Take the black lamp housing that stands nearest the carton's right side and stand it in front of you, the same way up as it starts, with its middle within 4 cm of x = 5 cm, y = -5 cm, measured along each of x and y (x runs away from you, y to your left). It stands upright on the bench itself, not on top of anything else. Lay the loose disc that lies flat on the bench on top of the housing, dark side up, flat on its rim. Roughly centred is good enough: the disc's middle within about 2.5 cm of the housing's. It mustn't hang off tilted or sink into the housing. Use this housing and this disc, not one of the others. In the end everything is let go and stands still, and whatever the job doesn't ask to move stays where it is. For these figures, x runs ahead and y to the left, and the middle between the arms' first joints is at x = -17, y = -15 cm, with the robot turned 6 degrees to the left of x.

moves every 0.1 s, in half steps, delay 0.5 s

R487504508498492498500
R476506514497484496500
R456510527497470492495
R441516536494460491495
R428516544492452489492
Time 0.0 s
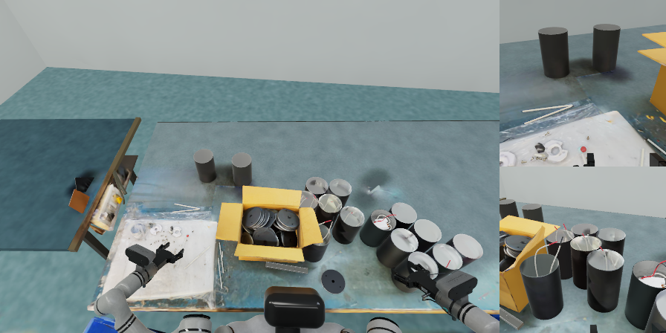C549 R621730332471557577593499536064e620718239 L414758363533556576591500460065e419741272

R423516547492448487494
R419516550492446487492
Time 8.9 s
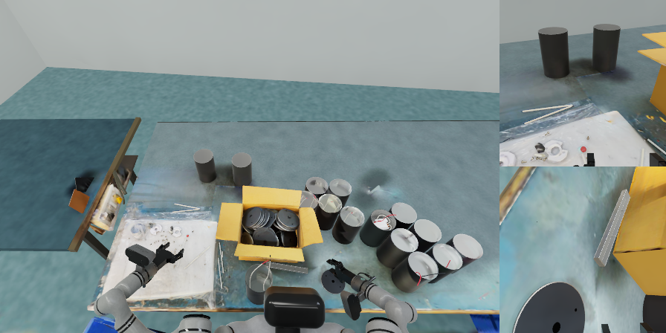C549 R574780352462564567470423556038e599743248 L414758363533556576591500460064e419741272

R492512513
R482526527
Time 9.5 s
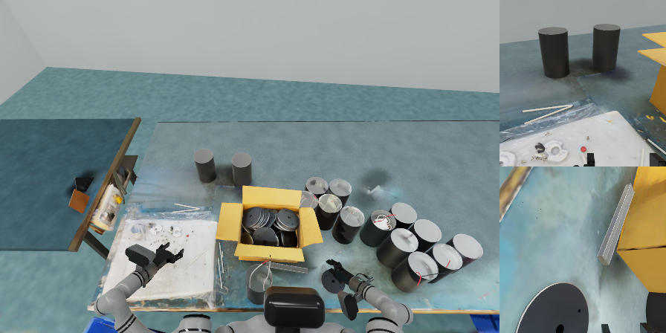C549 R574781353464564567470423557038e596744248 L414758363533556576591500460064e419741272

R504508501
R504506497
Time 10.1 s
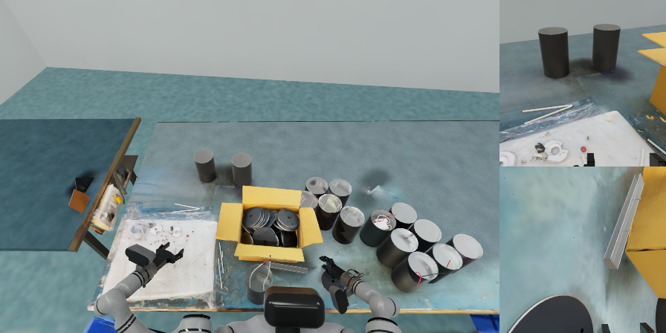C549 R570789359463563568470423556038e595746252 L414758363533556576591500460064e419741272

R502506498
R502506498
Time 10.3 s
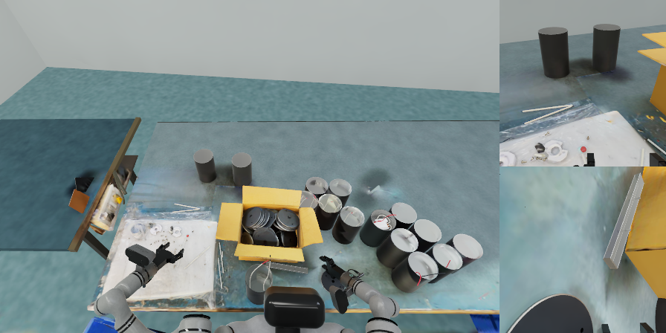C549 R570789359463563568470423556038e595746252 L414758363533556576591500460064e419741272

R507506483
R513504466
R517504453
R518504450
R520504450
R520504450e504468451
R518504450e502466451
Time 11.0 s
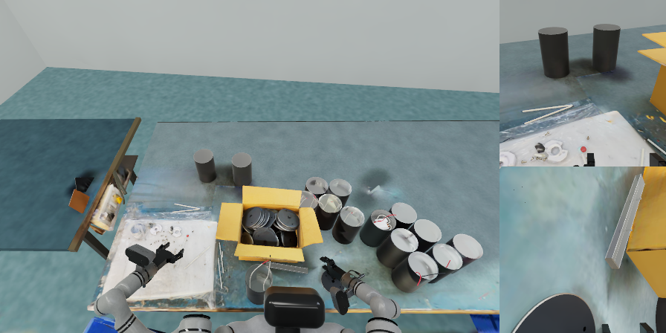C549 R571789357463563568470423556038e595745250 L414758363533556576591500460064e419741272

R518504450
R518504450
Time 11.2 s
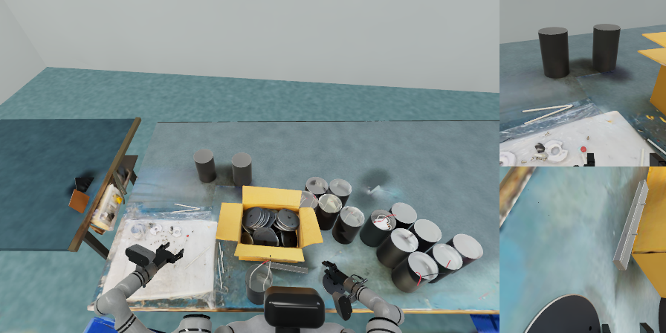C549 R572789353463563568470423556038e595744245 L414758363533556576591500460064e419741272

R520504450
R517504457
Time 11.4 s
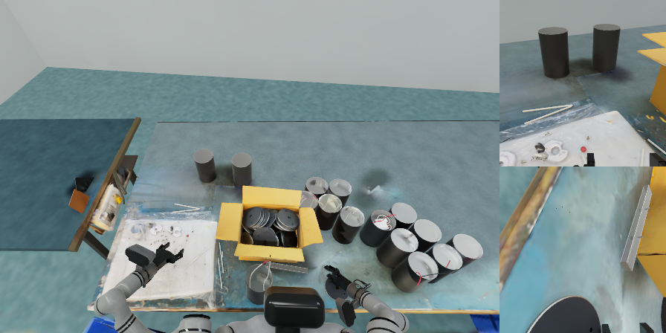C549 R574789348463563568470423556038e595741241 L414758363533556576591500460064e419741272

R514504463
R509504478
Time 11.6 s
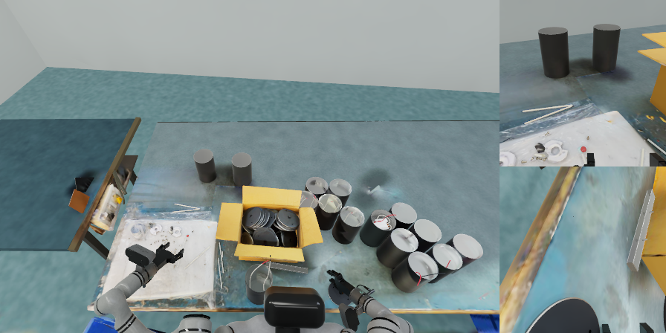C549 R576789343463563568470423556038e595738236 L414758363533556576591500460064e419741272

R505504491
R503504495
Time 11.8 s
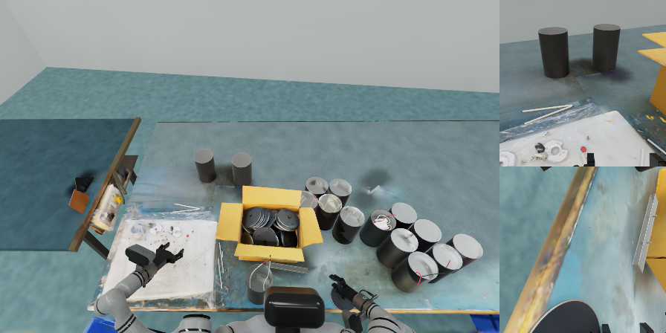C549 R577789338463563568470423556038e594735232 L414758363533556576591500460064e419741272

R503504495
R504504497
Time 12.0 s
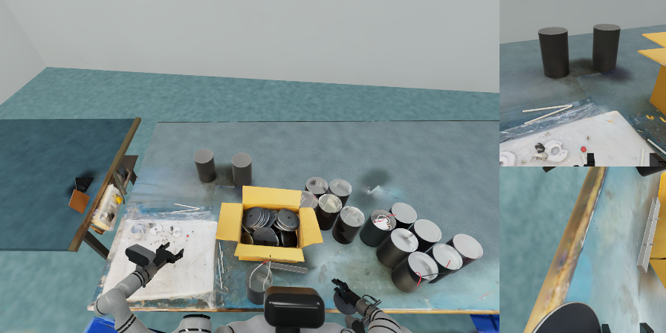C549 R579789335463563568470423556038e593732229 L414758363533556576591500460064e419741272

R502504498
R502504498
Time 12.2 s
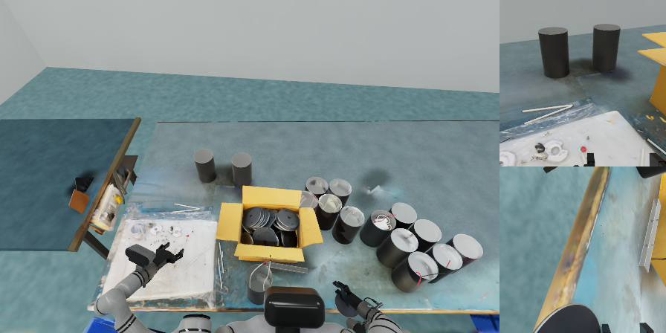C549 R579789333463563568470423556038e593731228 L414758363533556576591500460064e419741272

R502504498
R500486500
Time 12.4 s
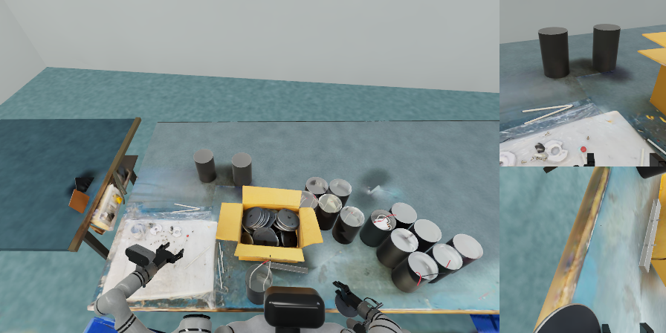C549 R579789333463563568470423556038e593731228 L414758363533556576591500460064e419741272

R499470504
R499462496506502499500
R503466483510504500500
R516480451515510508500
R523488427522514511500
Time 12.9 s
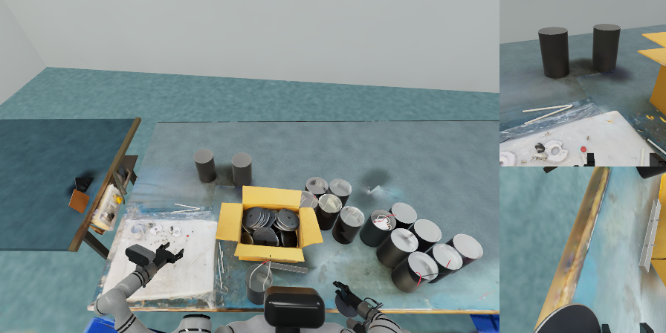C549 R579789333463564568470423557038e593731227 L414758363533556576591500460064e419741272

R533494403523524517500
R534490397527524518500
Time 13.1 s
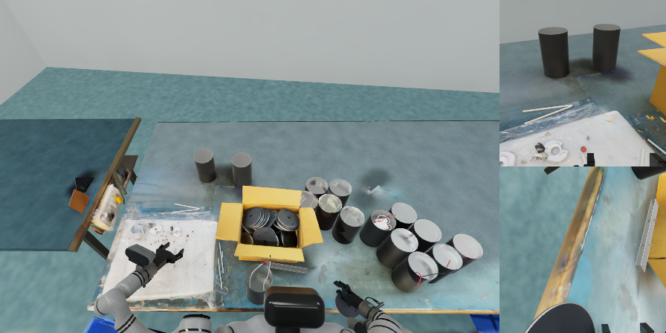C549 R579786332464564567470423557038e593730226 L414758363533556576591500460064e419741272

R532492412525522514500
R524492433524520512500
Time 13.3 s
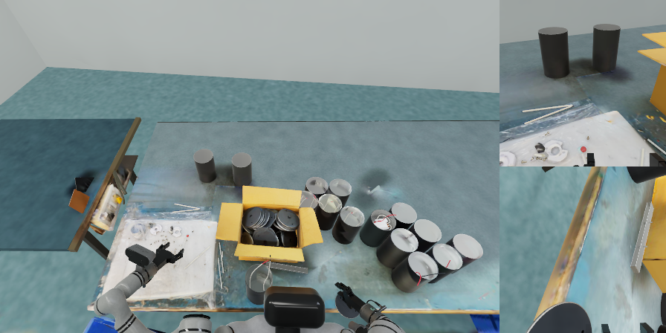C549 R580784329464561570470421554038e589727223 L414758363533556576591500460064e419741272

R516508461528522512500
R513524482534526511500
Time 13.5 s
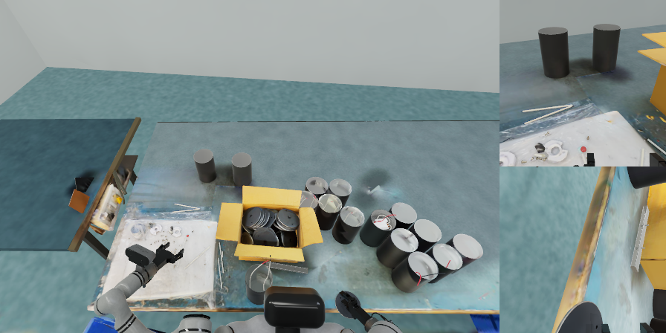C549 R583784319466554576475416548038e580723218 L414758363533556576591500460064e419741272

R507530505536524508500
R505532515534524509500e529564552
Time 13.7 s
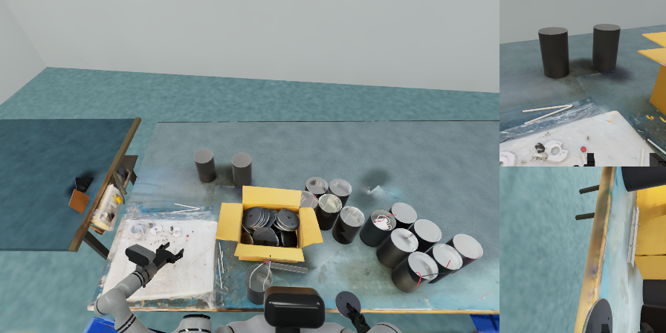C549 R586784308469546583482411542038e572722217 L414758363533556576591500460064e419741272

R503522518525518506500e531546542
R503512516515512506500
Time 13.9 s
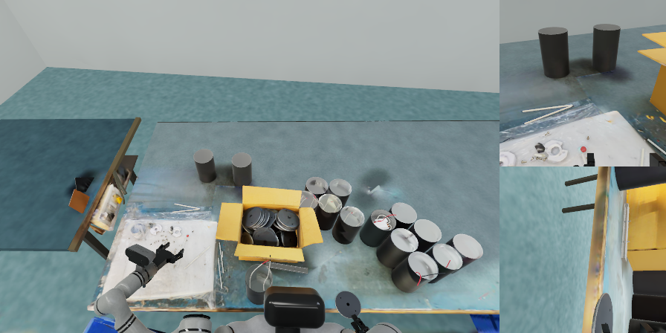C549 R588784301473537589488407536038e569723218 L414758363533556576591500460064e419741272

R504502512508506501500
R504498510
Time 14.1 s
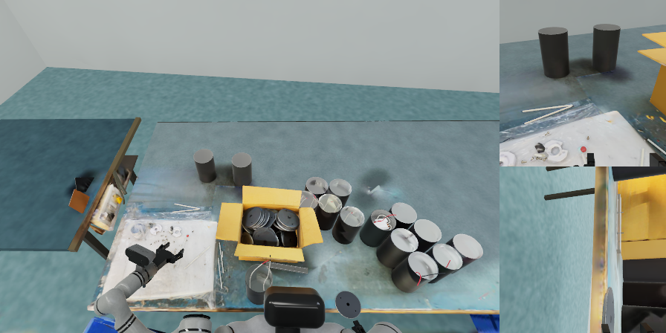C549 R589788299481526595493403525038e569729222 L414758363533556576591500460064e419741272

R507496505
R505498505
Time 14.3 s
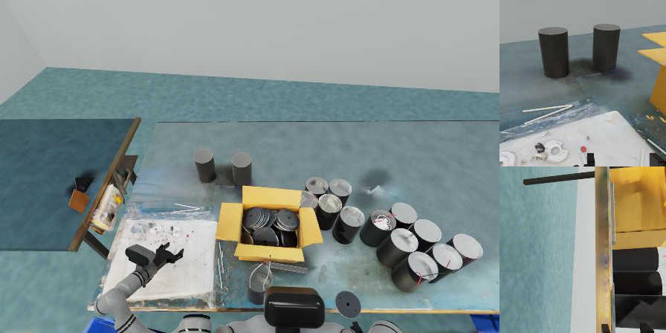C549 R589791299488516598497401516038e571735226 L414758363533556576591500460064e419741272

R505498505
R505498505
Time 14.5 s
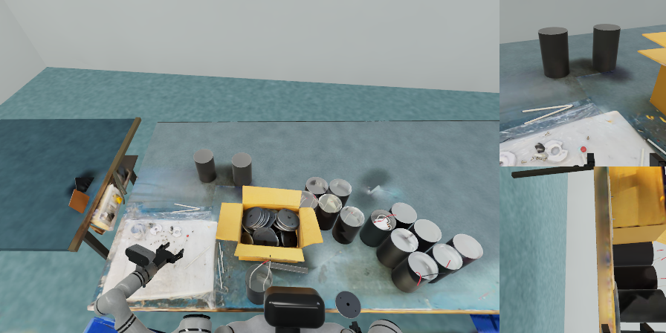C549 R589793300491512599499401512038e573737229 L414758363533556576591500460064e419741272

R503498504
hold
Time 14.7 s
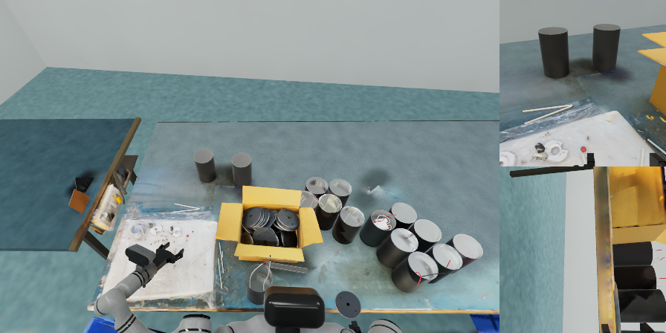C549 R589793301491511599499401511038e573738230 L414758363533556576591500460064e419741272

hold
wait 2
R500502512500500502493
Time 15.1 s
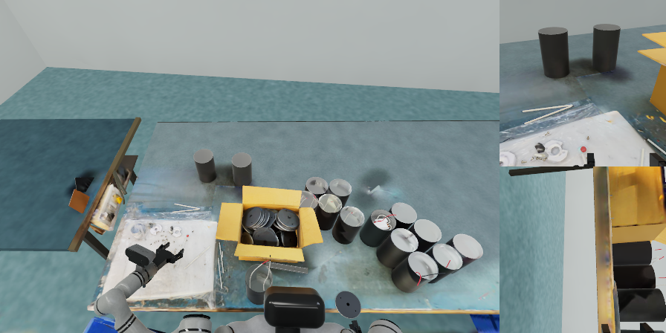C549 R589792301491511599499401511038e573738230 L414758363533556576591500460064e419741272

R500504526500500502493
R499504533500500500491
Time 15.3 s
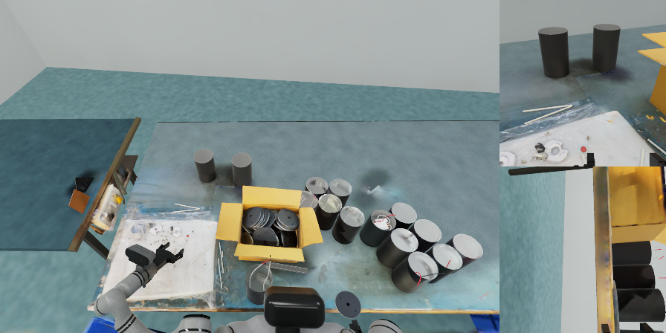C549 R589792301491510599499401510038e573738230 L414758363533556576591500460064e419741272

R497504531500498500495
R495500517500498500483
R495494509500498500485
R497494505500500502476e506488487
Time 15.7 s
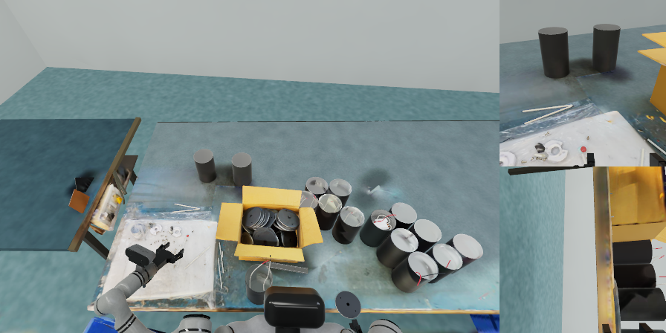C549 R590793303492511599499401511035e573738230 L414758363533556576591500460064e419741272

R497494507500500500484e508488487
R504496501500500500494
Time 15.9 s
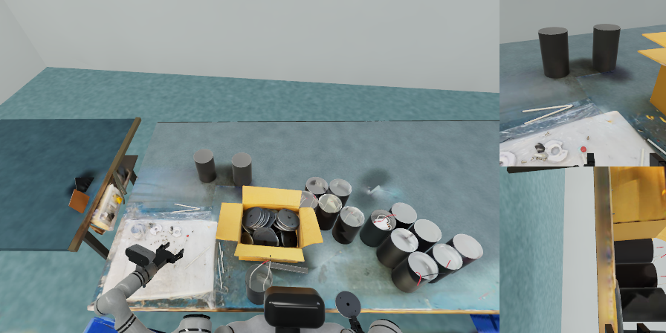C549 R590793306492511599499401511030e572738230 L414758363533556576591500460064e419741272

hold
hold
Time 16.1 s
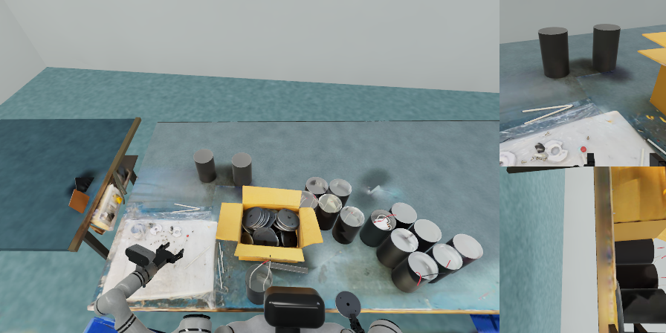C549 R590793308491510599499401510020e572738230 L414758363533556576591500460064e419741272

hold
hold
